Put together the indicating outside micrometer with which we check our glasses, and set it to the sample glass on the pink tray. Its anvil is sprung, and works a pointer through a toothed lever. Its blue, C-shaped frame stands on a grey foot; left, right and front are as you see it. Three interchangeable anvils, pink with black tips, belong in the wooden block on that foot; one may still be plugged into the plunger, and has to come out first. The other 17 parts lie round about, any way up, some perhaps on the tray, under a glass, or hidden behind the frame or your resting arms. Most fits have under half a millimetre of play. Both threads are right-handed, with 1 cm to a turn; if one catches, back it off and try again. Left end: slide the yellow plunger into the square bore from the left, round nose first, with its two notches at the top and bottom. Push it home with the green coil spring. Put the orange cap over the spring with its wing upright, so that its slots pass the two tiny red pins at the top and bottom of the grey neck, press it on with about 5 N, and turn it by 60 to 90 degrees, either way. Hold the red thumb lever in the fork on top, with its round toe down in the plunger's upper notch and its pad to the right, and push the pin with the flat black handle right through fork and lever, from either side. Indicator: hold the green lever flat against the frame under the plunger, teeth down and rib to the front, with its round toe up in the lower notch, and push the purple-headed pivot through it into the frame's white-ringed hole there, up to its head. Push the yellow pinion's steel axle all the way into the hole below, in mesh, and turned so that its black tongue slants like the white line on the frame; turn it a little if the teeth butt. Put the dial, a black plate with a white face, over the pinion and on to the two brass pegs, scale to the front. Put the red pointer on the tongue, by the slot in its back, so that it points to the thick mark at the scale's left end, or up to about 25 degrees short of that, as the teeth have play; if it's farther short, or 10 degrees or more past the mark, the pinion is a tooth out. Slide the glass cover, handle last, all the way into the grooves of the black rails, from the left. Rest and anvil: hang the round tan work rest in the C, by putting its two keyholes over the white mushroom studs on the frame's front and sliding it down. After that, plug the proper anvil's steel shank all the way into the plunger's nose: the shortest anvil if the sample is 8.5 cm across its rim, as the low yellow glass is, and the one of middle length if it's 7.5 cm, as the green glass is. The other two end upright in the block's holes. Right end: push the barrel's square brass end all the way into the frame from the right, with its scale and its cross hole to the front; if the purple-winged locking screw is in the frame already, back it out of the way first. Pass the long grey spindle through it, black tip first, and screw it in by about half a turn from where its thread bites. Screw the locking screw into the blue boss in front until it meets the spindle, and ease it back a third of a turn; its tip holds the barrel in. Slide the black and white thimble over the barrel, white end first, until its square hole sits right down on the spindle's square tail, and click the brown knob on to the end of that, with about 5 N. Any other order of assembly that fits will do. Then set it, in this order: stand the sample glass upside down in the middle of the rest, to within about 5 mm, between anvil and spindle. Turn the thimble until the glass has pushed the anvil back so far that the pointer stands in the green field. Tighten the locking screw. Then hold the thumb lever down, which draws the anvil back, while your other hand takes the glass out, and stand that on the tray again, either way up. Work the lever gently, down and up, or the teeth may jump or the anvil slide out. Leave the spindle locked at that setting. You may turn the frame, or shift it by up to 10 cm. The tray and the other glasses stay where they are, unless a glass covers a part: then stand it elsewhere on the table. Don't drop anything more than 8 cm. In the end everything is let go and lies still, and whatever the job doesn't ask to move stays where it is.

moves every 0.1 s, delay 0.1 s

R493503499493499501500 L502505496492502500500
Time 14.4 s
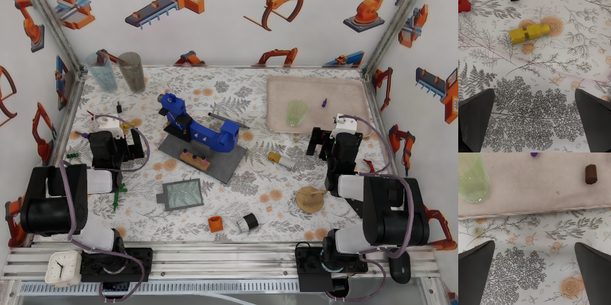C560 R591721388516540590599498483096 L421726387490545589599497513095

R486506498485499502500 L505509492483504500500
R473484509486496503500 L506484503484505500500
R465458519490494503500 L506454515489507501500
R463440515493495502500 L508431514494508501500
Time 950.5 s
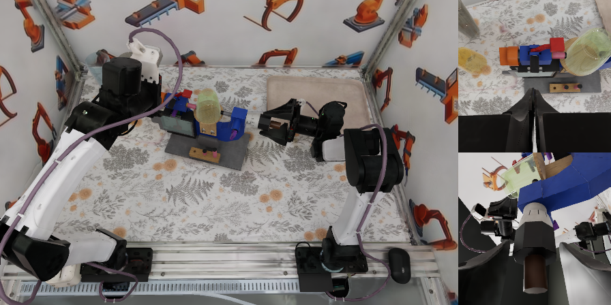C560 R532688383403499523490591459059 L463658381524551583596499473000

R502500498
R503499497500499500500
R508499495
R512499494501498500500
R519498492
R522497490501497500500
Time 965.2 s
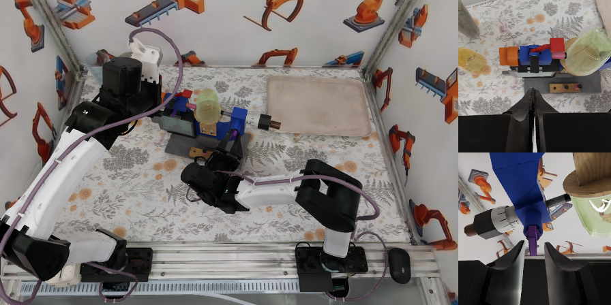C560 R511687373519514597411461523023 L463659381524551583596499473000

R501503499
hold
hold
R500500500500501498478
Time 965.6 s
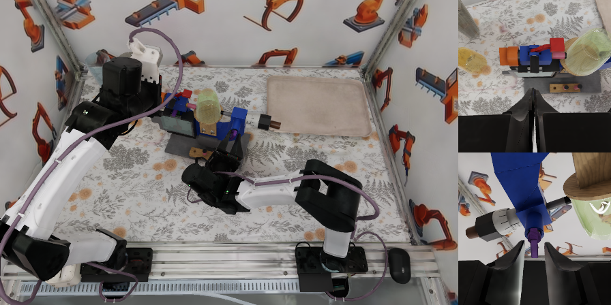C560 R511688373518514597411461523023 L463659381524551583596499473000

R500500500500501499478
R500499500500501499490
R500499500500501499494
R500499500500501499494
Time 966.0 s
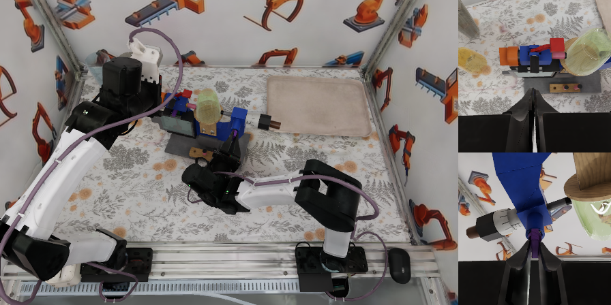C560 R511688373519514597410462523008 L463659381524551583596499473000

R500499500500500499494
hold
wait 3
R499499501505500516494
R499499501509500532494
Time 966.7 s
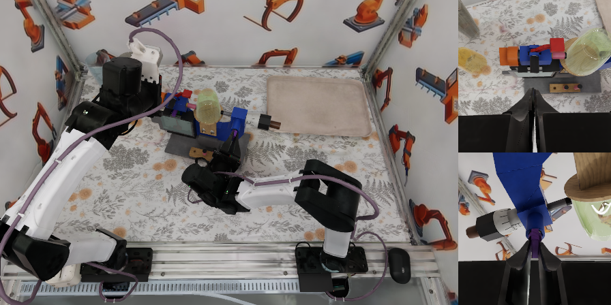C560 R511688373519514597410462523008 L463659381524551583596499473000

R499498501513500547494
R499498502516499558494
R499498502518499564493
R499498502519498567493
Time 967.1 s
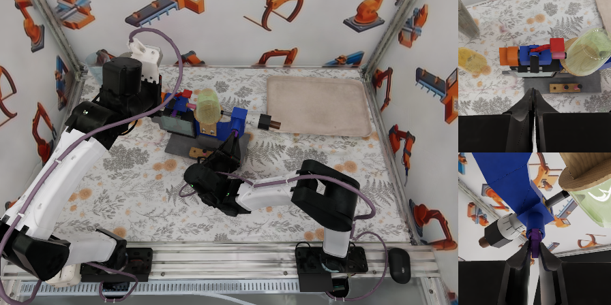C560 R511688373516510598425436519008 L463659381524551583596499473000

R500497502520497572493
R500497502521497576493
R500497502521496578493
R500497503522496581492
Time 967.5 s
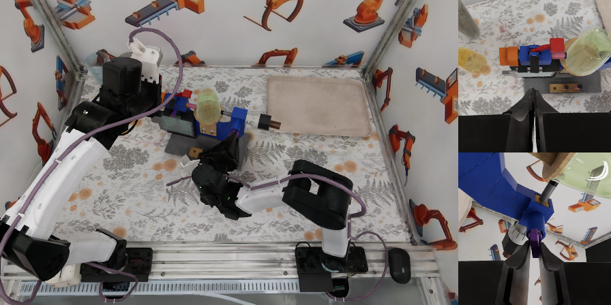C560 R511688373514503599461409509010 L463659381524551583596499473000

R501497503523496583490
R502497503523495585488
R501498503519495569485
R500498503515495553483
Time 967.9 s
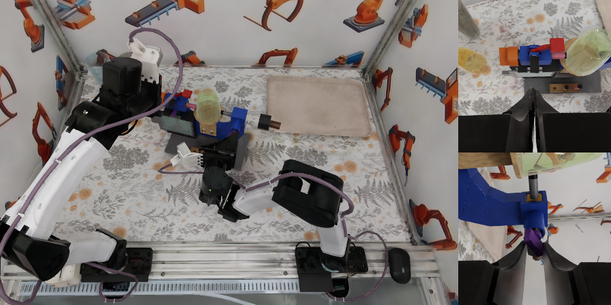C560 R512688372515496599511401494019 L463659381524551583596499473000

R500498503512495541481
R499498504510495534481
R499498504509495530480
R499498504508495528490
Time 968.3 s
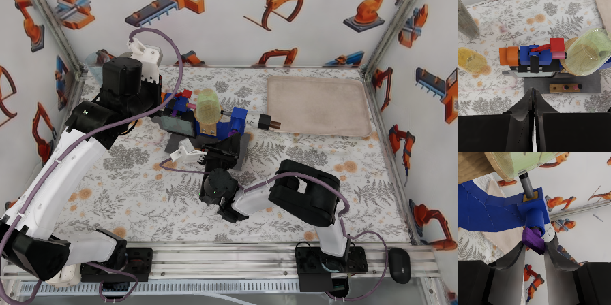C560 R512689372516494598528404489021 L463659381524551583596499473000

R499498504508495527490
R499498504508495526490
R499498504508495526490
R499498504508495526490
R499498504508495526490
R499498504508495526490
R498498504508495526490
R500499503506496519490
R501501502504498512490
R502501501502499506514
R502502500500501500510
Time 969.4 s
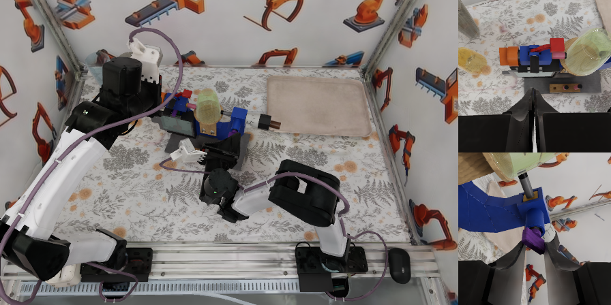C560 R512689372516494598529405489021 L463659381524551583596499473000

R501501500500500501520
R499499501501499502511
R499497501501499503508
R499497501502499503500
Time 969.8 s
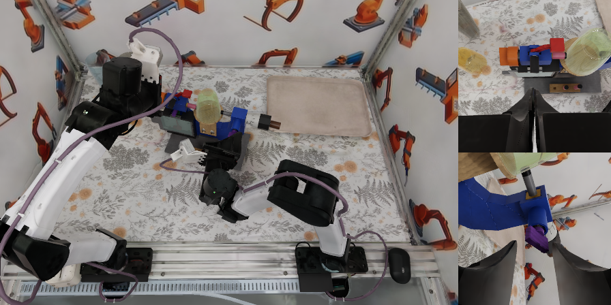C560 R513690372517494598527404490042 L463659381524551583596499473000

R499496501502499503500
R499496501502499504500
R499495501502498505500
R499495501502499505500
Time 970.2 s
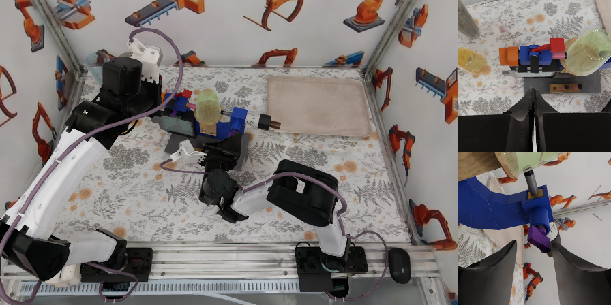C560 R512690372517495598525404490042 L463659381524551583596499473000

R499495501502499505500
R499495501502499505500
R499496501502499504500
R499496501501499503500
R499497501
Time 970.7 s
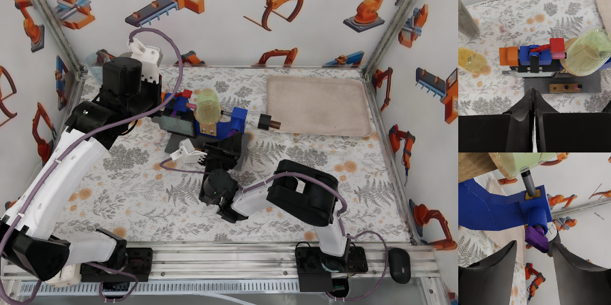C560 R513689372517494598528405489042 L463659381524551583596499473000

R499498500
R499498500
R499498500
R499498500
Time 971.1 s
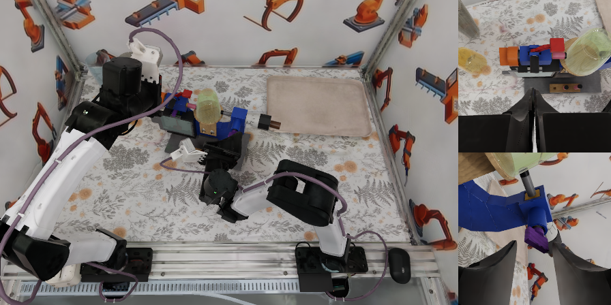C560 R512689372517494598530405489042 L463659381524551583596499473000

R499498500
hold
hold
hold
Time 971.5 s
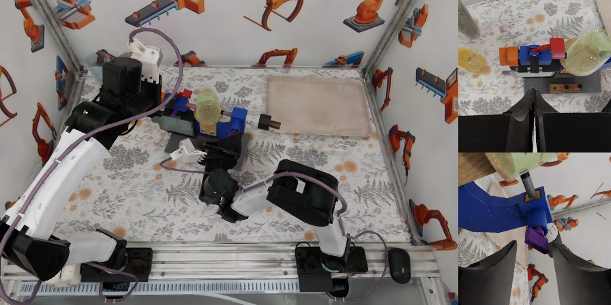C560 R512689372517494598530405489042 L463659381524551583596499473000

R500498500
hold
hold
hold
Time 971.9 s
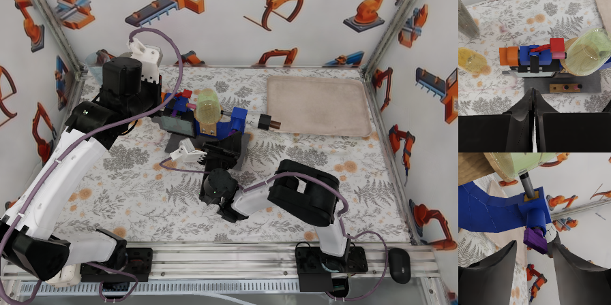C560 R512689372517494598529405489042 L463659381524551583596499473000

hold
R497504498498497500500
R494509497496493499500
R495508491494490499500
R497509487494489498500
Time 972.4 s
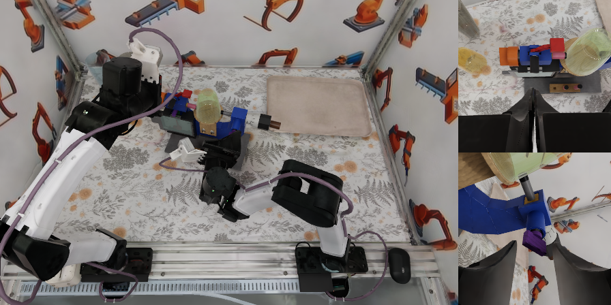C560 R511688373514495599531405491042 L463659381524551583596499473000

R499512486494490497500
R497514485494490496500
R497515485494491496500
R499513485494491496500
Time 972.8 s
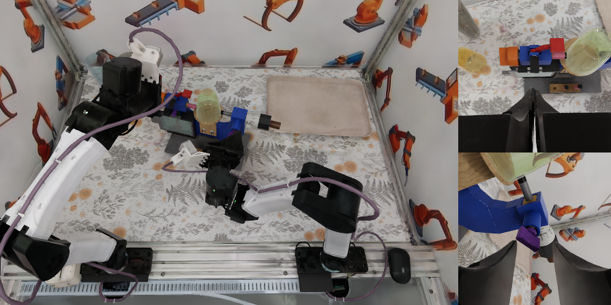C560 R511687370505499600533406498042 L463659381524551583596499473000

R499512485495492497500
R500511485495492497500
R500513488496494496500
R501514490497496496500
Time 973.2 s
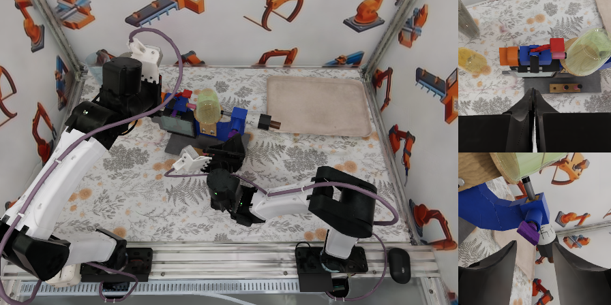C560 R511686368497503600534406503042 L463659381524551583596499473000

R501514493498498496500
R501513493499499496500
R502512493499499497500
R502511493499499497500
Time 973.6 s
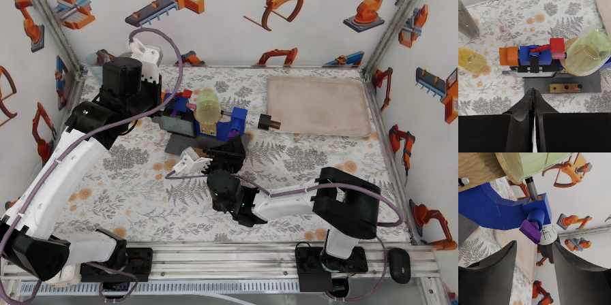C560 R511687367495504600533406505042 L463659381524551583596499473000

R502509495
R501504498
R501503499
hold
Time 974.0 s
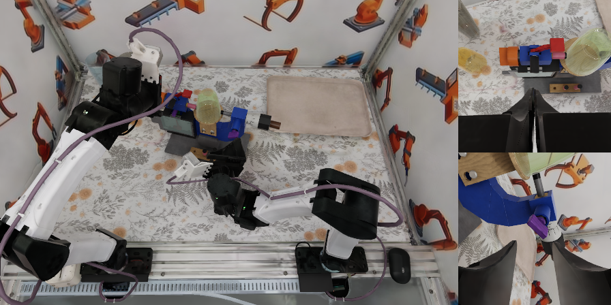C560 R511689366494505600530405507042 L463659381524551583596499473000

hold
hold
hold
hold
R496501498496497501540 L491507493497498500500
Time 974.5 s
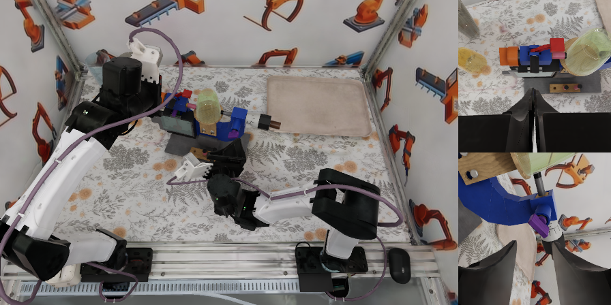C560 R511689366494505600531405507042 L463659381524551583596499473000

R492502495491493502540 L481513486494497501500
R493492491489491505532 L470519479493495501500
R494477489488490510509 L463524472491495502500
R495468489490491513506 L466524469491497501500
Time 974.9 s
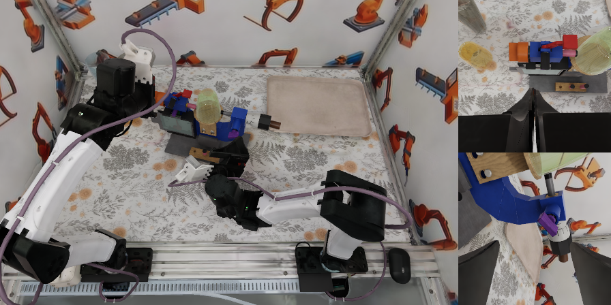C560 R510690363487513598534407517089 L455661379518553583598498480000

R500467487489492513500 L467524469490497501500
R506471485488493512500 L468527468489498502500
R508475484488493510500 L471527469489499502500
R510475485487494511500 L470528468489500502500
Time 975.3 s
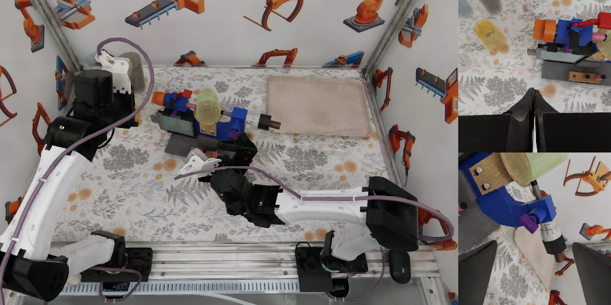C560 R511681360479518596545415526090 L445664374512556582599497488000

R511476485486494512500 L470528467489500502500
R511478486486494511500 L472527468490500502500
R508481489486494510500 L473526468490500502500
R505485492486495509500 L472526469490499501500
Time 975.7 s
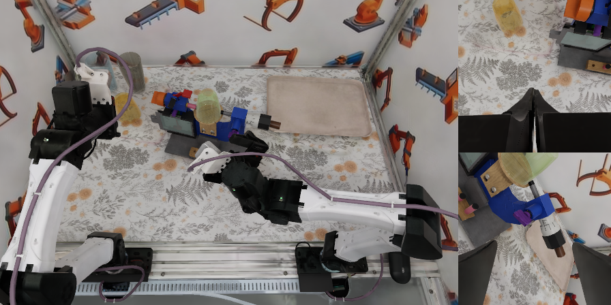C560 R513674356470526592554425539090 L433669368505560580600498495000

R503488495486495509500 L469527469490498501500
R505489497489497507500 L479524473491499501500
R504487501489497508500 L481524473490500500500
R500484503488497510500 L479524472490499500500
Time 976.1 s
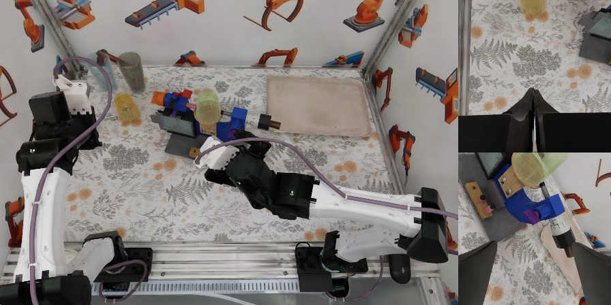C560 R512673353463534586557435551090 L421674363497564577600499504000

R497481505487497512500 L472527469490497499500
R497483504490497510500 L481524472491499499500
R490485509487496511500 L496519479493503498500
R484487516484496512500 L506513486494505498500
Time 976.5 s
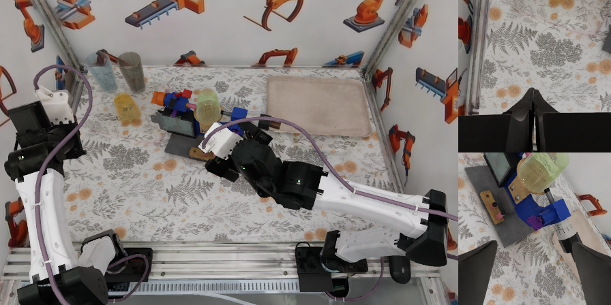C560 R510670355455540580562449560090 L409678357489568573599501514000

R477486526481496514500 L510512488495505497500
R473489530480496515500 L510511488495505497500
R479494520484495511500 L510511488495504497500
R484496522485496511500 L509511488495504497500
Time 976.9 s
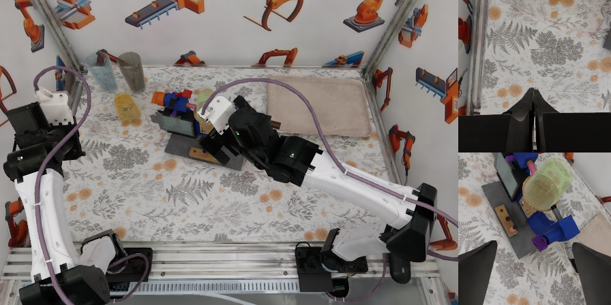C560 R504667364450546574567466566090 L409678357490568573599501512000

R488495527485497511500 L509511488495504497500
R488491535486499512500 L509511488495504497500
R492492525490499509500 L508510490496503498500
R495494518492498507500 L506507493497502499500
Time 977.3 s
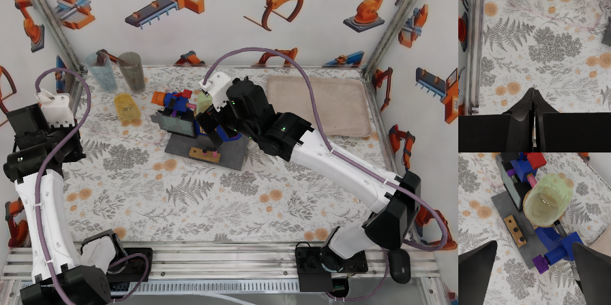C560 R500668374446550568570482569090 L410680356493569572599500510000

R498493516493498507500 L503503496
R500491522494500507500 L502501499
R501492522494501506500
R500492518495500505500
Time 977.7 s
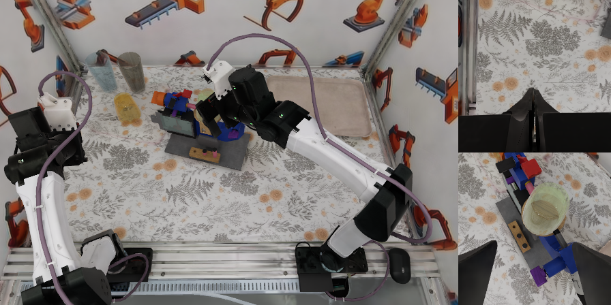C560 R499668380443552564571492570090 L411681354494571570600499509000

R500492514496500504500
R502492513497500504500
R502492512497500503500
R502492513497500503500
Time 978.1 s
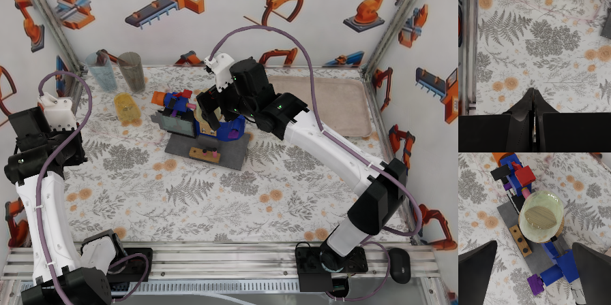C560 R498668383441552562571496570090 L411681354494571570600499509000

R502492513497500503500
R503493511498500503500
R503493508
R503493505
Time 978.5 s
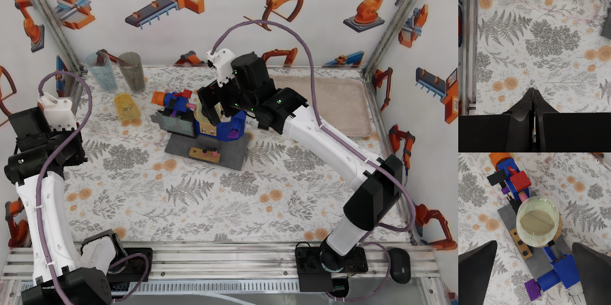C560 R498668386440552561571499570090 L411681354494571570600499509000

R502493505
R503493505
R503493505
R503493505
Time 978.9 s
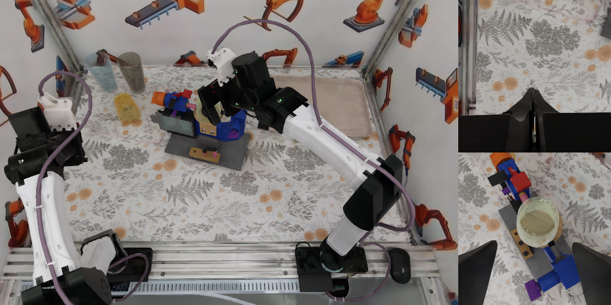C560 R498668386440552561571500570090 L411681354494571570600499509000

R502496503
hold
hold
hold
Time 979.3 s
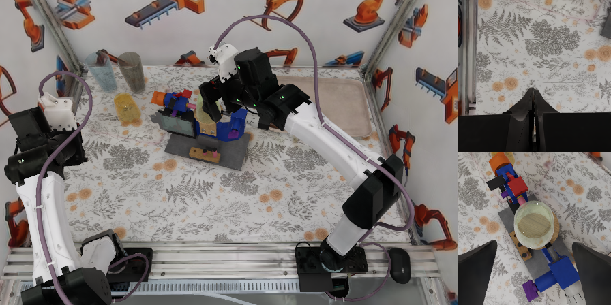C560 R499666387439551561571501570090 L411681354494571570600499509000

hold
hold
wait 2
R515502497499505499500 L505496508501498498500
R529505493498509499500 L511493516501496495500
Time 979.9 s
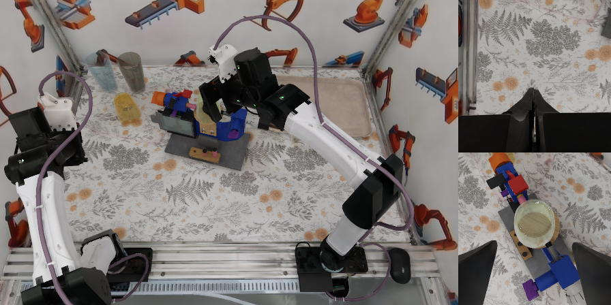C560 R499667387440552560571501570090 L411681354494571570600499509000

R535506491497510499500 L511491519501495494500
R543505485497512499500 L515487525502496494500
R547499484499513499500 L520481529503498495500
R551501482498514498500 L527479533504501494500
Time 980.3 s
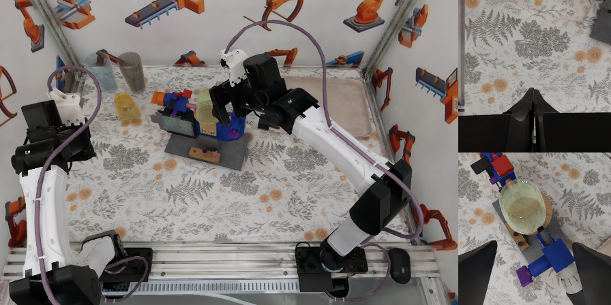C560 R507670385444555562576503565090 L417682358498573568599495509000

R542502485499512498500 L520480528504499495500
R542505486498512498500 L521482527503499495500
R543510485497512497500 L526482527502501494500
R549512483496514497500 L532481530501503494500
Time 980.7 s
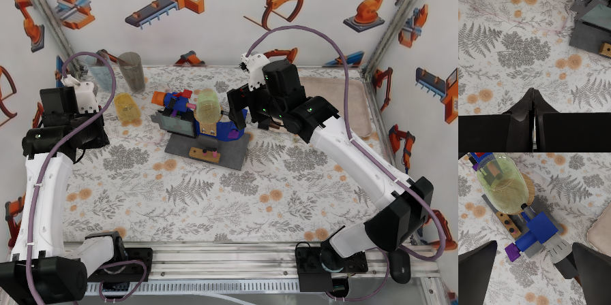C560 R519670381451557566582504558090 L427679365505573568599490504000

R540508485498512497500 L524484525501501495500
R539507484498511498500 L524484524500501494500
R541508484498511497500 L526484525500502494500
R548512482497513497500 L532482529500504493500
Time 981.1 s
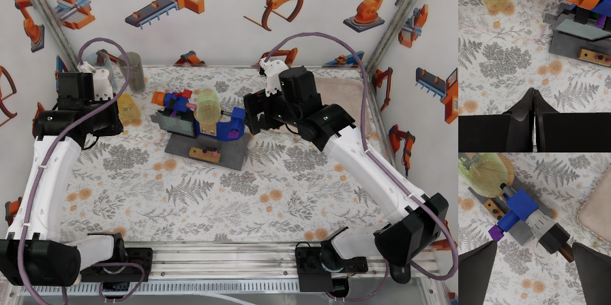C560 R530671378458559569587505549090 L436675372512573568599485498000

R539510485497511497500 L525487522499503494500
R539509484497511497500 L525488521498503494500
R541511483497511497500 L529487522497503493500
R549514480496513497500 L536486525497505492500
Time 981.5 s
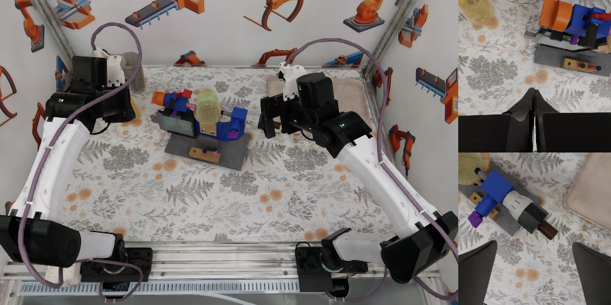C560 R542673375466562571592505539090 L446670381519571568598481493000

R540512481497510497500 L529492517496504493500
R538511481497509497500 L529495515494504493500
R538513481496509497500 L533495516494505493500
R544516479495510497500 L540493521494506492500
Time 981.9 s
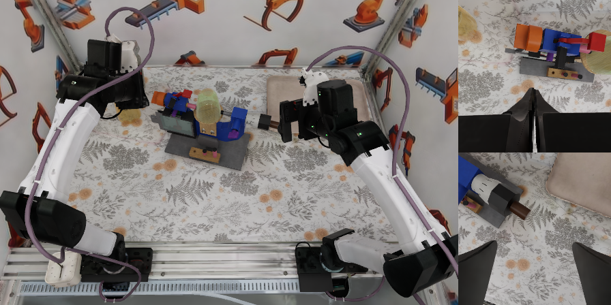C560 R553674372474563573596505529090 L453668387524571567597477490000

R533513481496507497500 L531498513494505493500
R531513480496505497500 L532501511493504493500
R532514479496505497500 L535502510492504493500
R541517477495507496500 L544500515493506493500
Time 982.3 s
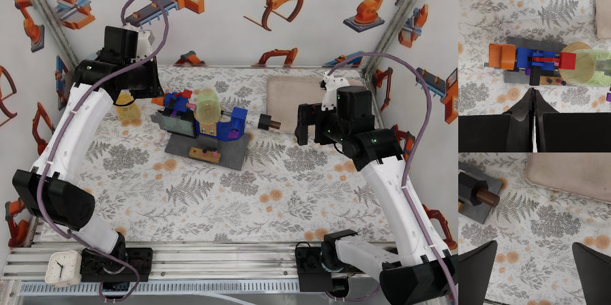C560 R565676368484565574598505517090 L463666393531570564595472486000

R529514480496504497500 L534503510493505494500
R528513480496504497500 L524506506494504496500
R530514480496504497500 L517505504495503497500
R538516479495507497500 L519503506496504498500
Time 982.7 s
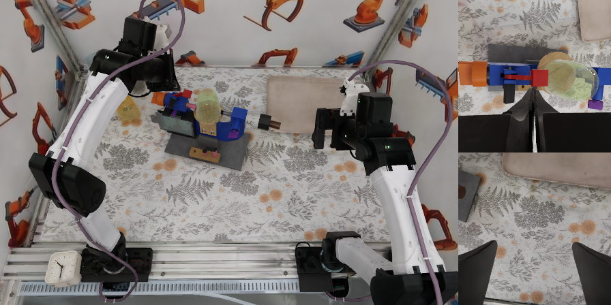C560 R577677365492568573600504507090 L473665397536570561593468482000

R530514480496505497500 L518503505496504498500
R523513482496502498500 L513505502496503498500
R518513483496501498500 L507506500495502499500
R517513484497501498500 L504506499495501499500
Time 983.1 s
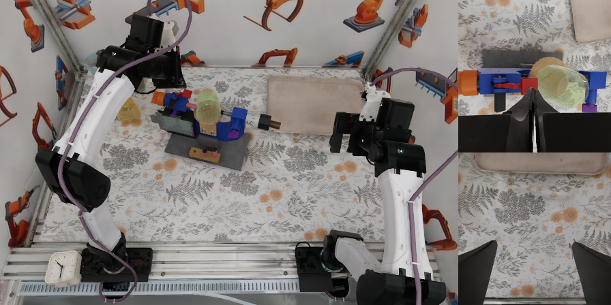C560 R589679361501569572600502496090 L477665399538569561592467479000

R513513485497500498500 L504506499495501499500
R509511486497499499500 L504506499495501499500
R507510488497499499500 L504506499495501499500
R505510489497499499500 L504506499496501499500
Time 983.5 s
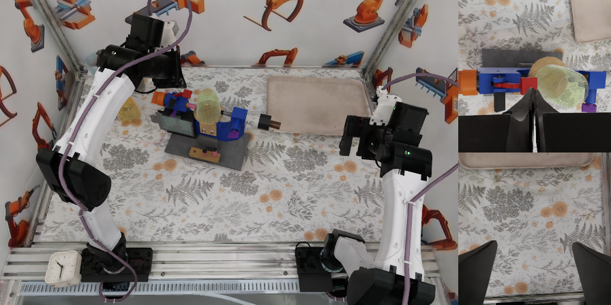C560 R595680359505571571600502491090 L477665399538570560592467480000

R504510490 L502505498497501499500
R504510490498499499500 L501502498
R505510490498499499500
R502510490
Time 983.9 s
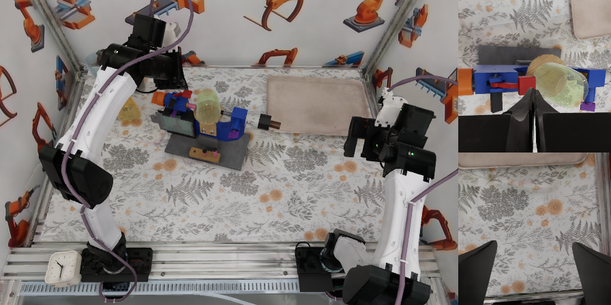C560 R599681358507571570599501489090 L478666398540572557592465480000

R499510491498498499500
R496510492497498499500
R496509492498498499500
R496508493498498499500
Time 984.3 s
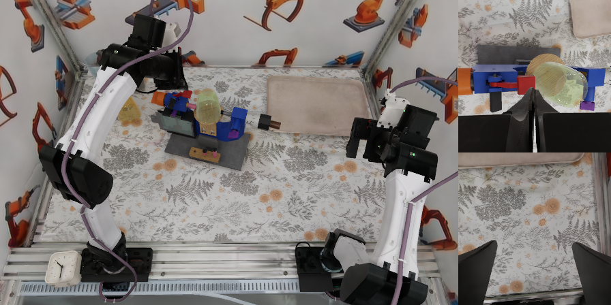C560 R599681358508571570599501488090 L478666398540572557592465480000

R496508493498498499500
R497507494
R498504496
R499502498
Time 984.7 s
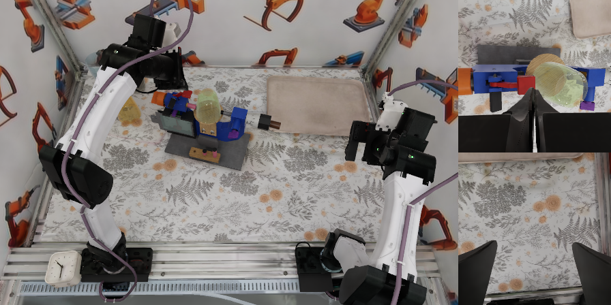C560 R599683356507572569599500489090 L478666398540572557592465480000

hold
hold
hold
R495499503501500501490
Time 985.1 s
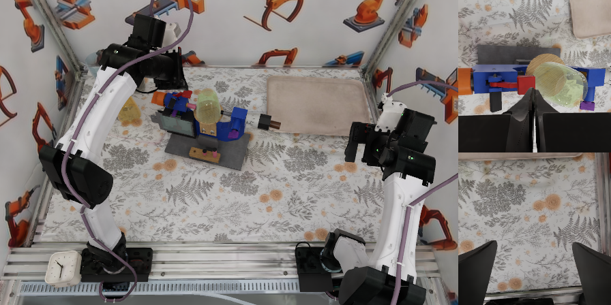C560 R599683356507572569599500489090 L478666398540572557592465480000

R491498506501501501490
R482496510502499501493
R476495513504498501500
R474493515505498501500
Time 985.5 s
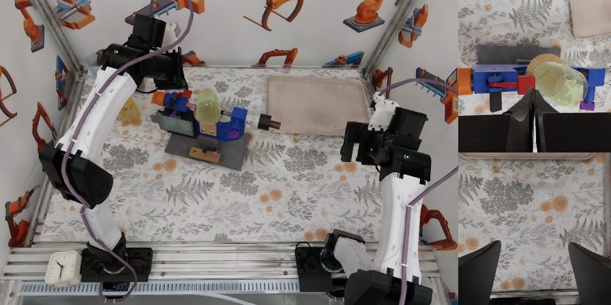C560 R593683357502572569600501496081 L478666398540572557592465480000

R474492518506498501500
R475489520507499501500
R475489522507499502500
R474489523507499502500
